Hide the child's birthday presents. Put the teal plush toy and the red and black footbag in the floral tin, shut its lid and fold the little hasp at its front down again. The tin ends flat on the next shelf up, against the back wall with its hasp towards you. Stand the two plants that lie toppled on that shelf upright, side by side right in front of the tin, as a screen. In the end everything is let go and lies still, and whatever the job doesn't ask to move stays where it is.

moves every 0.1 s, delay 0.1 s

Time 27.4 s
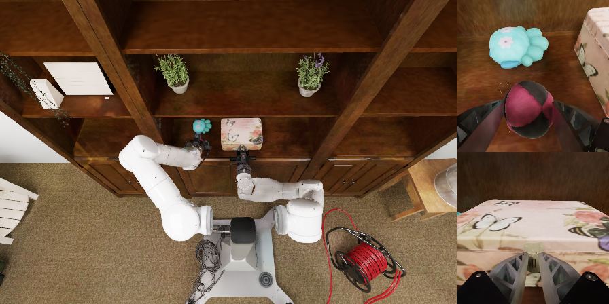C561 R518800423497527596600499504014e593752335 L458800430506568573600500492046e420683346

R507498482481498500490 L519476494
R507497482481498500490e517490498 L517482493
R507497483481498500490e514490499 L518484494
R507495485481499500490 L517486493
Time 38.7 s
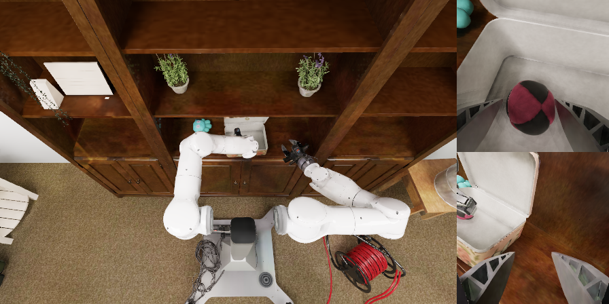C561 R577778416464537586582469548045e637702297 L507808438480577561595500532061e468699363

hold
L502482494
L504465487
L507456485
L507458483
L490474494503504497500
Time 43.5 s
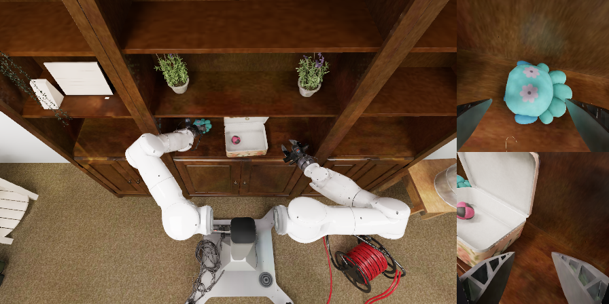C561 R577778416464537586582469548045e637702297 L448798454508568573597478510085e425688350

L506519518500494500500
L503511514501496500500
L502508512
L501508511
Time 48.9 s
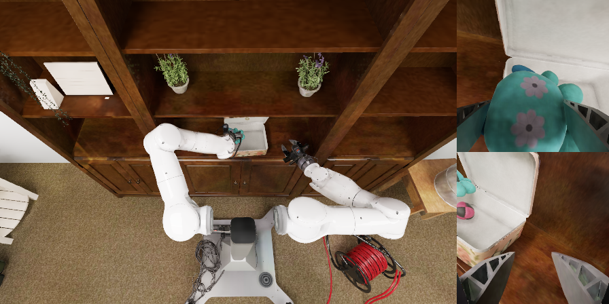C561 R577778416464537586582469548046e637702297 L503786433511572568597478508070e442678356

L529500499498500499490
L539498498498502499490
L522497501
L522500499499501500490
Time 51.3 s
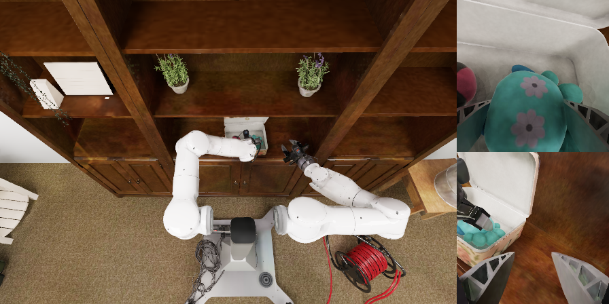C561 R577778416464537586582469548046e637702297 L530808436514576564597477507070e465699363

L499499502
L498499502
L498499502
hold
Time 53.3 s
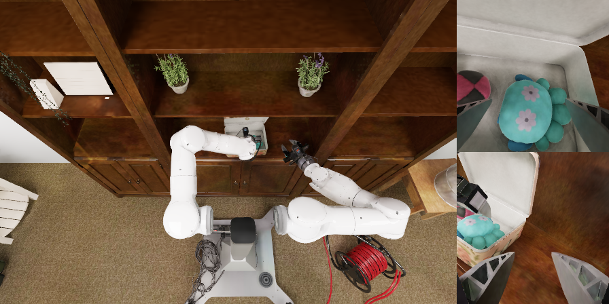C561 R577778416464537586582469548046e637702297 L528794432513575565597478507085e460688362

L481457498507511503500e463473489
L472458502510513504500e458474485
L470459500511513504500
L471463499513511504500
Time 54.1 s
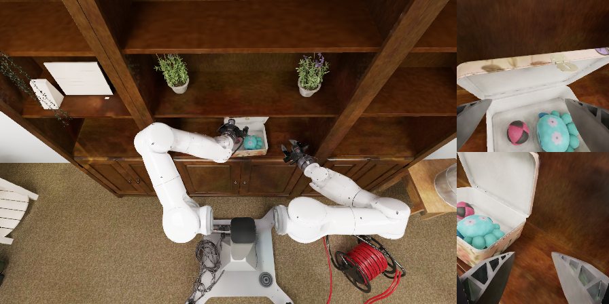C561 R577778416464537586582469548046e637702297 L510762433525551582597491476085e439668350

L496500496517501503500
L499489503516501501500
L498474512516501498500e502509505
L497471524515500496500e489515504
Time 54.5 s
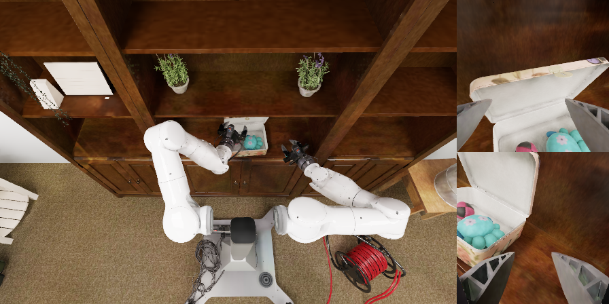C561 R577778416464537586582469548046e637702297 L509756433526528592596500473085e446669353

L496477532512499496500
L498486536509499497500
L498495537506500498500e488527507
L499501533504500499500e485529506
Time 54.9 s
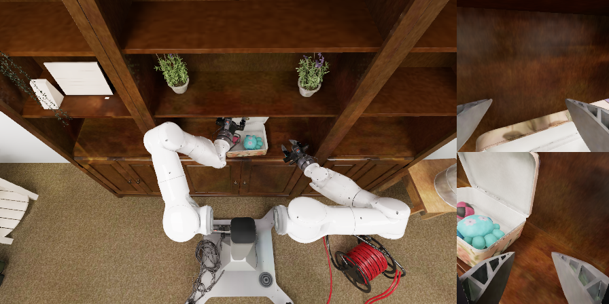C561 R577778416464537586582469548046e637702297 L507748446527512596596501473085e444675355

L498512509500499499500
L503521485497500501500
L503525479496501501500
L503522476495501501500e494509500
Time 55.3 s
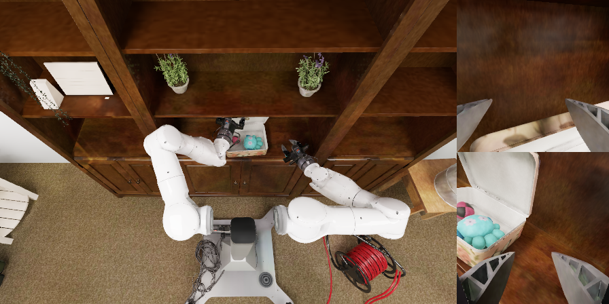C561 R577778416464537586582469548046e637702297 L507753449526512596596500474085e441682357

L502526470493500503500e492508499
L502528468491500503500
L503529470491500502500
L502528474492500502500
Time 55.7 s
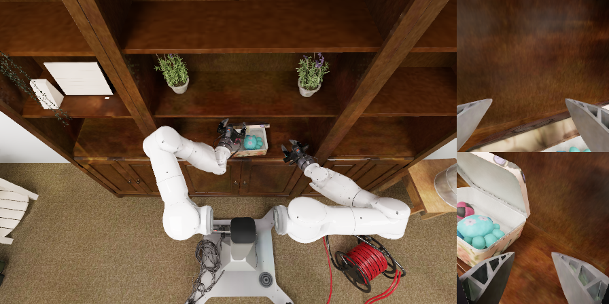C561 R577778416464537586582469548046e637702297 L508761438526520594596500473085e440684357

L502528475493500502500
L501530478494500502500
L502533479494501502500e502516504
L501531481494501502500e501516503
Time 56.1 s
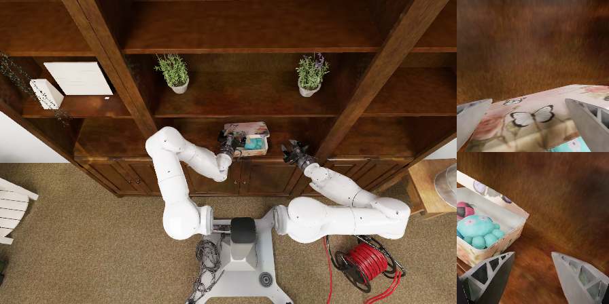C561 R577778416464537586582469548046e637702297 L509773429525530592596500474085e441687358

L501529485495500502500
L501527489496500501500
L501524491496500501500
L500516494
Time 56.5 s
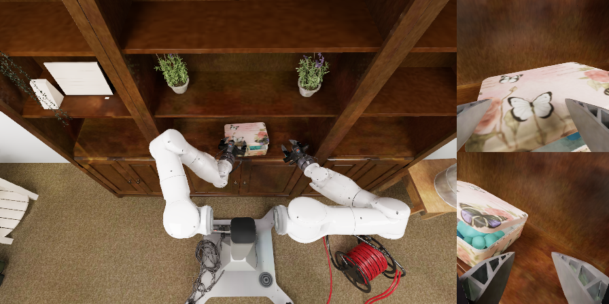C561 R577778416464537586582469548046e637702297 L509784423525536590596500473085e442693359

L502513495
L501513496498500501500
L500512497
L501508498
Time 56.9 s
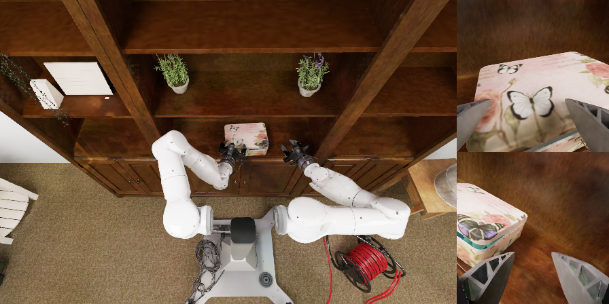C561 R577778416464537586582469548046e637702297 L509789422524539589596500474085e444696360

L502508497
L501508498499500500500
L500508498498500501500e506499501
L501507498e507499502
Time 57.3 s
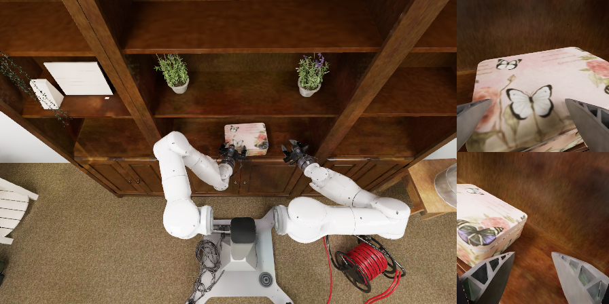C561 R577778416464537586582469548046e637702297 L509793421524540588597500474085e445698360

L501504499
L500502499
hold
hold
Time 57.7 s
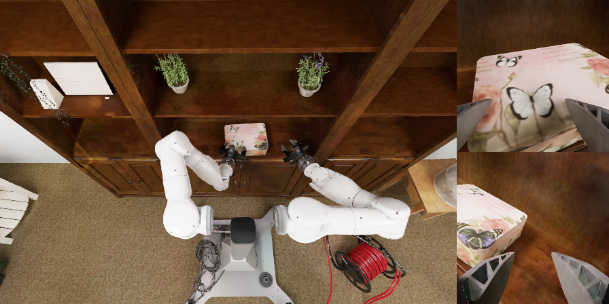C561 R577778416464537586582469548046e637702297 L509794421524541588597501474085e445697361

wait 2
R494510510500495496460 L492491503500503502460
R488520519500491492460 L482481506501506505460
R492514516501494494470 L483484506501504504460
R494512515501495495490 L481497506501506506460
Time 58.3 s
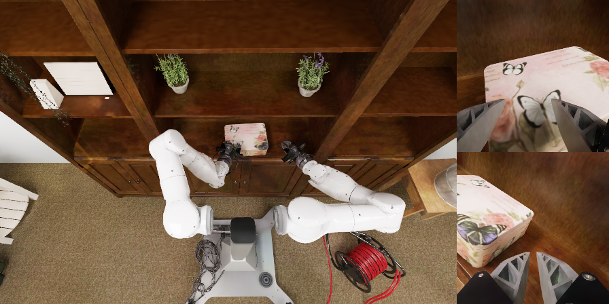C561 R574783420460539583576464554006e636705303 L505789422526541587595504469047e441692359

R491517518500492494500 L472504508502509509460
R490515517500492495500 L468503511502507508475
R493515519501493493500 L471506511502509509494
R489518521501491492500 L471508512503512512500
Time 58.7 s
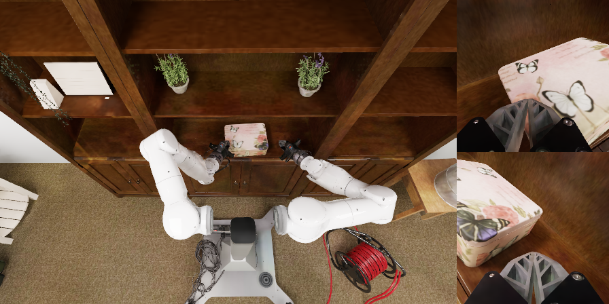C561 R571790426455542579567458561000e634708312 L496790425533542584589515458000e436687356

R488518520501489491500 L475510511503512513500
R493515518501489491500 L485510508503512513500
R494512515501489491500 L493509506503513512500
R494511512501489491500 L494509506503513512500
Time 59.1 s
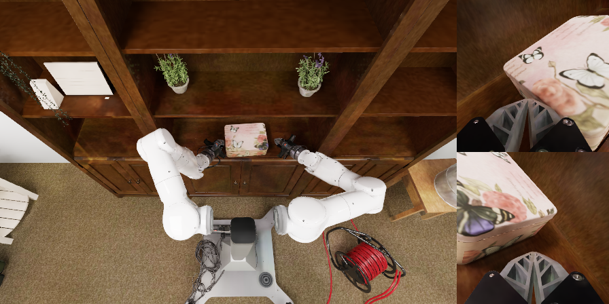C561 R566796433449547572551449569000e630712321 L489794428541546579576531443000e435684355

R496509510501489491500 L495509506502513513500
R496508509501489491500 L496508506502513513500
R497506508501490492500 L496507506503513512500
R496506507500490492500 L496508506503513512500
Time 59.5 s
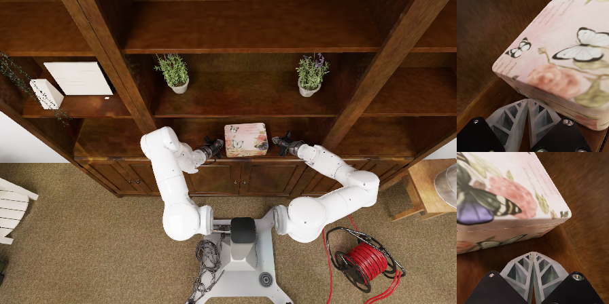C561 R564800437444553564532442575000e627713328 L488798429547552571557544431000e439683356

R497506506500489491500e491495517 L496508506502513513500
R497505506501489491500 L496507506502513513500
R499505503500494494500 L497503505502508507500
R499504502500494495500 L497503504501506506500
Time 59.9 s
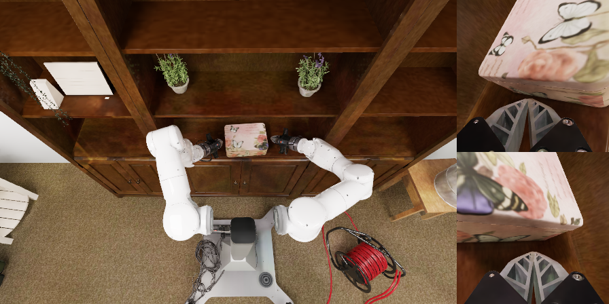C561 R562802439442559556514439578000e624712334 L487801431550558564535554423000e444682358

R498503504501492494500 L498506503501509508500
R498503504501493495500 L498505504502509508500
R498504503500493494500 L496505505502508508500
R498504503500492493500 L497506503501509509500
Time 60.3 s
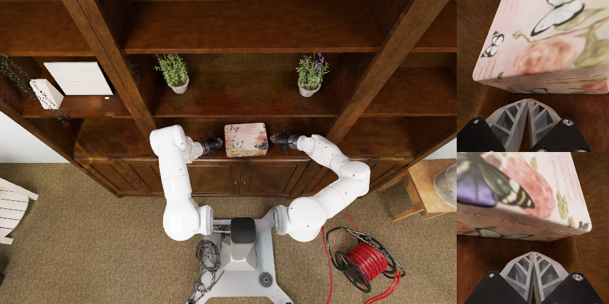C561 R562804440442563551501438578000e621712337 L486803432552562559520558421000e447682358

R497502504501493495500 L497505503501508508500
R499502502500497497500 L498502503501504504500
L499501502
hold
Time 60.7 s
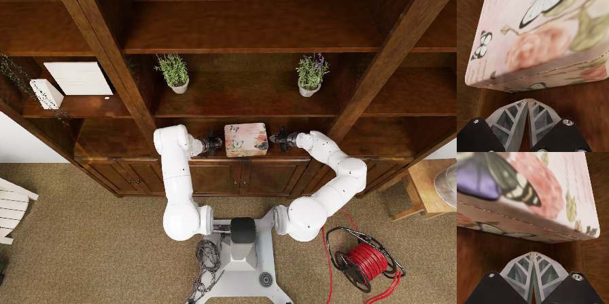C561 R561804441442566547492438578000e619711339 L486804433551566555508560420000e449682359

hold
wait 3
R489498498 L509499499
R479497496 L518498498
R472496495500500502500 L524497497
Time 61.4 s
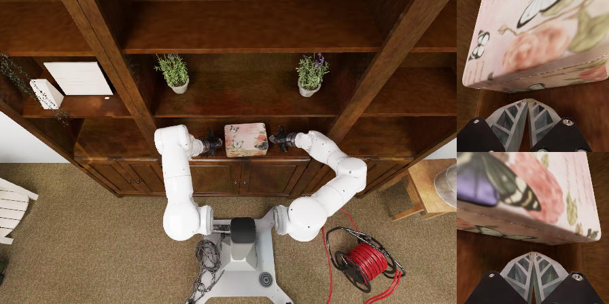C561 R559804441443567547492438578000e619711340 L488805432551567555507560420000e450682359

R473496495 L523496498
R474495496 L522496499501501500500
R471494494 L525496498
R469493493501497503500 L526495497500502497500
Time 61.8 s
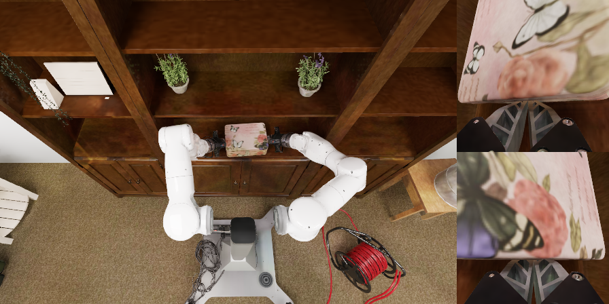C561 R554804440446568549494438578000e619710340 L492805433548568556507560421000e454680359

R470479490501496504500 L525480493500503496500
R470465487500495504500 L525466491500503496500
R469470490501495505500 L524471496501503496500
R469482493501494505500 L523485498501503495500
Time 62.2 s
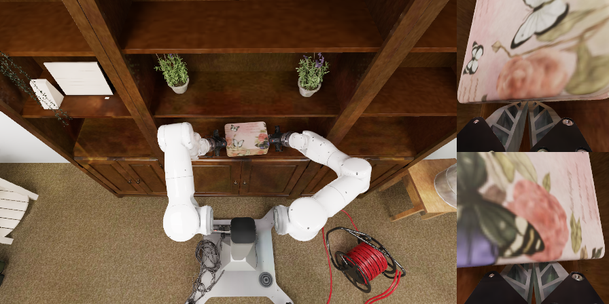C561 R554799439448569551495438578000e621708338 L492800432546569556507560420000e455675358

R469491491500494505500e497496505 L524493495500503495500
R469490492500494505500 L524492496500503495500
R469491492501494505500 L523491498500503495500
R469491492501494505500 L523490498501503495500
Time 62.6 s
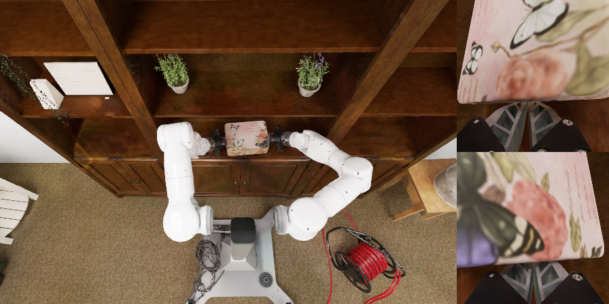C561 R555798439448569551495438578000e621707338 L492799431546569556507560420000e455674358

R469491492500494505500 L523490499501503495500
R469491492500494505500 L523490498501503495500
R469490492500494505500 L523491497501504496500
R469490492501494505500 L523491498501504496500
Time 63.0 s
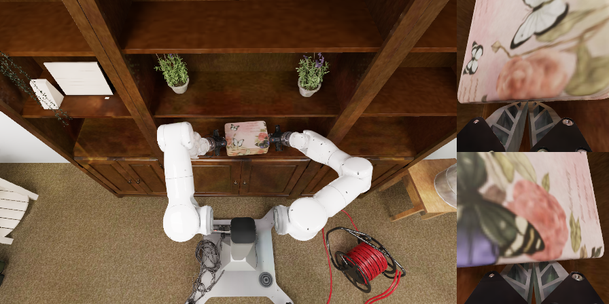C561 R555798439448569551495438578000e622707337 L492799431546569556507560420000e455674357

R469490493501494505500 L523491498500503495500
R469471478501494505500 L521471485500504495500
R468452463500495505500 L519451473501504495500
R467443457500495505500 L516442467501504496500
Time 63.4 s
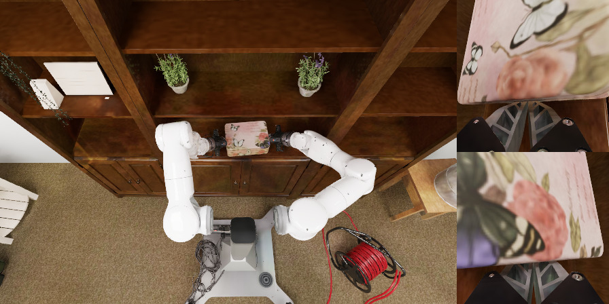C561 R555793436449569551496438578000e624705334 L493794428547569555506560420000e454669355

R466443456501494505500 L514446463500504496500
R468443455501494505500 L514447462500505496500
R469444455501495504500 L513448462500505496500
R470446454501495504500 L513448461500504496500e487462453
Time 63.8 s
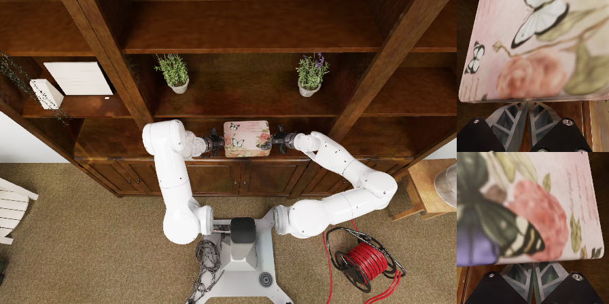C561 R554774422449569552497438579000e632700318 L491774416548569555505560420000e452650340

R472447452501494504500 L512449459500504496500e486465447
R473448451501495504500 L512449459500505496500
R474449451501495503500 L510450459501505496500
R476450450501495502500 L510449460501504496500
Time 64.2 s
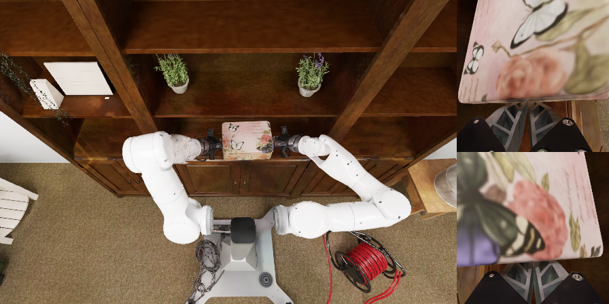C561 R552755406449568553500438579000e636700302 L490755401549569554504560420000e449636318

R478450451501495502500 L510449460500504496500
R479450455501495502500 L509447463501505496500
R481449459501495502500 L509445467501505496500
R484446470501495501500 L510441478501504497500
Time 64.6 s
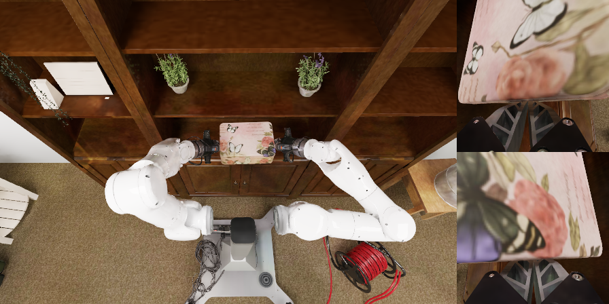C561 R551735391449567553501438579000e637703292 L489736387550569552503559419000e449631290

R486445480501495501500e501496516 L511437487502503497500
R488443489501495501500 L512434496503503497500e492512460
R490445492499496501500 L513435499503504497500e489510473
R491443494500496501500 L513433501503504497500
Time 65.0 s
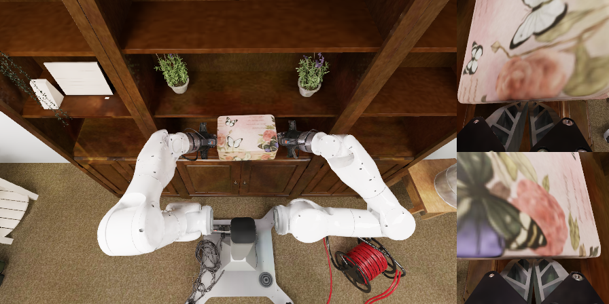C561 R550712386447566553501438578000e637700296 L488714382551569551503558419000e450634270

R492441495500496500500 L513432501503503497500
R493466495500497500500 L513457501503503497500
R492488495501497501500 L513481500503503497500
R492501494500497500500 L513494497501503497500
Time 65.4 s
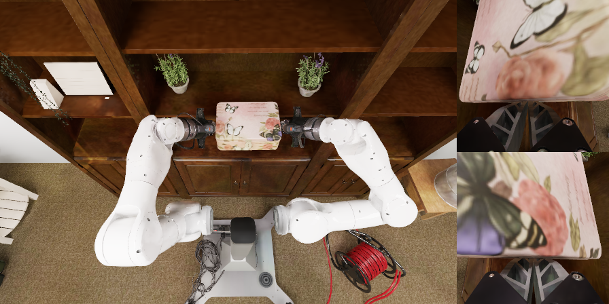C561 R550695386447566553500437578000e636692304 L488695383551568553503560420000e449635265

R492501494500497500500 L513495497501503497500
R492501494499497500500 L513495497501503497500
R492501494499497500500 L513495497501503497500
R492501494500497500500 L513494497501503498500
R492501494500497500500 L513494497501503498500
R492501494500496500500 L513494498501503497500
R491501494500496500500 L513494498501503497500
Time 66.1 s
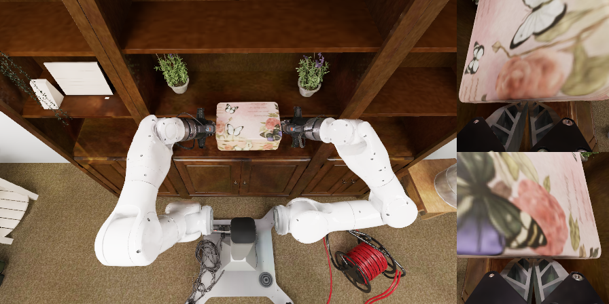C561 R550695386447565553501437578000e636693304 L488695383551568552503559420000e449635265

R492501494499497500500 L513494498501503497500
R492501494499497500500 L513494497501503497500
R491501494499497500500 L513494497501503497500
R491501509500497500500 L513494512501503497500
